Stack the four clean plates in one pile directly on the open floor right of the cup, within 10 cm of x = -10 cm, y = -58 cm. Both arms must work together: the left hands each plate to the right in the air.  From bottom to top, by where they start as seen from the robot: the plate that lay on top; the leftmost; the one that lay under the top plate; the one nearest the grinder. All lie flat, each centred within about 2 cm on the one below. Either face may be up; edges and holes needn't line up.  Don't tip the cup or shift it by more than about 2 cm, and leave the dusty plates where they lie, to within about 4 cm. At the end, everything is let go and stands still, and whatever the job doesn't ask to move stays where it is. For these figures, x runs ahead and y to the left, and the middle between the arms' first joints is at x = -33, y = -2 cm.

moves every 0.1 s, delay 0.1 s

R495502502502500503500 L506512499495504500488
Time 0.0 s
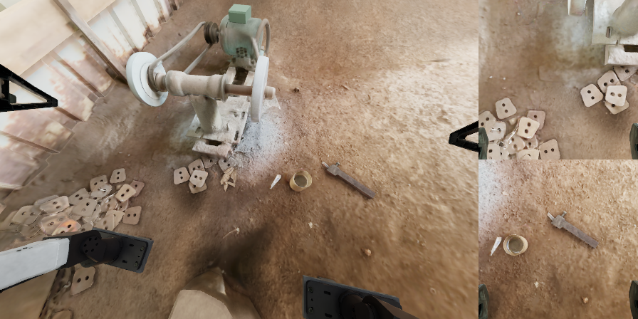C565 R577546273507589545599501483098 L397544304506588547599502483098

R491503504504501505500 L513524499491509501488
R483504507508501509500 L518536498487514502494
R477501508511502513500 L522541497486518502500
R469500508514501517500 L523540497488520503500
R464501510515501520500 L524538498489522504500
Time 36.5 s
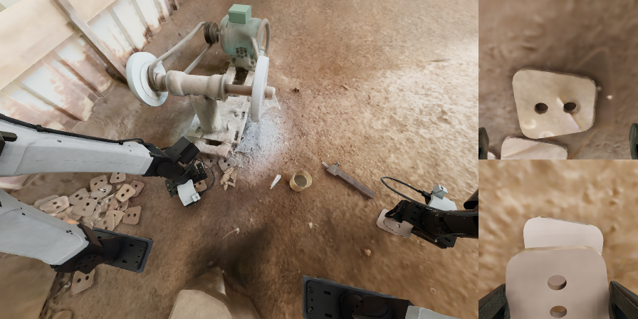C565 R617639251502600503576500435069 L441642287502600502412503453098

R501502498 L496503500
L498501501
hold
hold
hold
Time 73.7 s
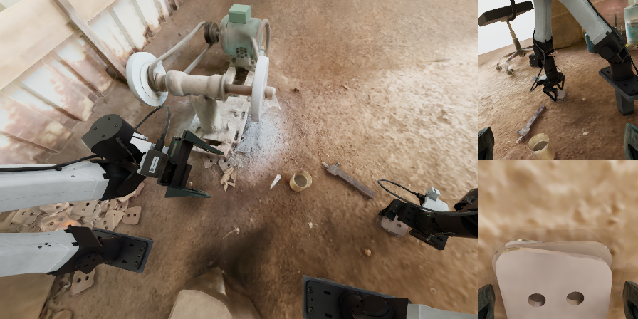C565 R620646251503600503576500435089 L481571273595500469470525408090

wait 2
R498491500
R498482500
R500464501
R505446504503500496500
R512437509505500493500
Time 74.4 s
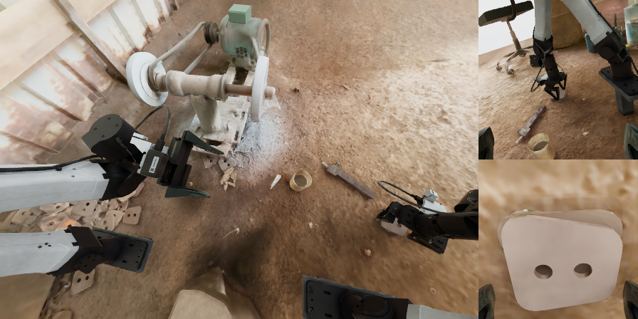C565 R615640248496600499576502435089 L481571273595500469470525408090

R515438510505500493500
R512453509504500494500
R510465507504500495500
R508477506503500496500
R508482506503500496500
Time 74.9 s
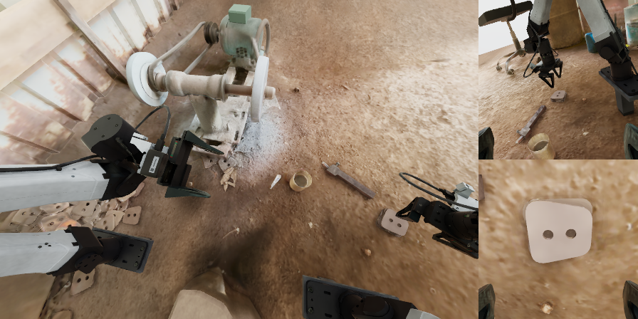C565 R617626249499600501576501435089 L481571273595500469470525408090

R509484506503500495500
R508485506503500495500
R508485506503500496500
R508485506503500496500
R507488505503500496500
R504493503502500497500
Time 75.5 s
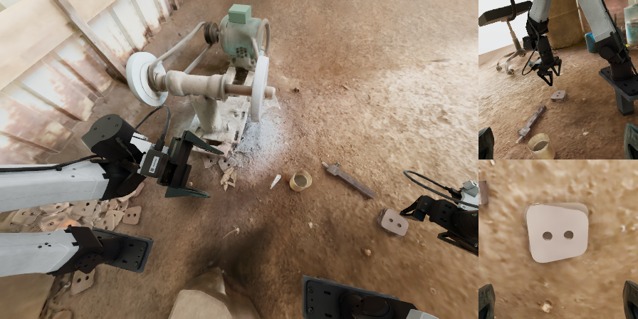C565 R618623250502600503576500435089 L481571273595500469470525408090

R501497501
hold
hold
hold
hold
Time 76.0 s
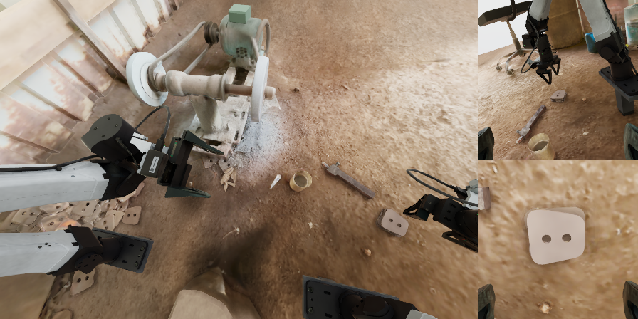C565 R619622250503600503576500435089 L481571273595500469470525408090

hold
hold
hold
hold
hold
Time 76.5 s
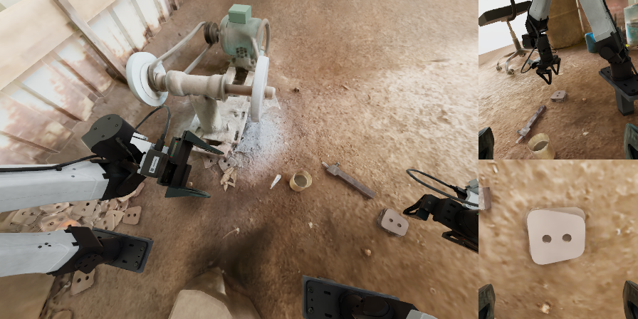C565 R619622250503600503576500435089 L481571273595500469470525408090

hold
hold
hold
hold
hold
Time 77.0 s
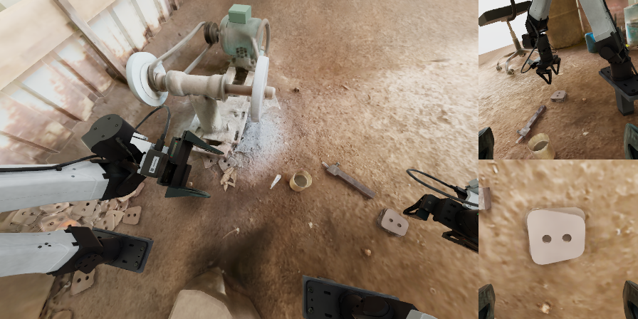C565 R619622250503600503576500435089 L481571273595500469470525408090

done
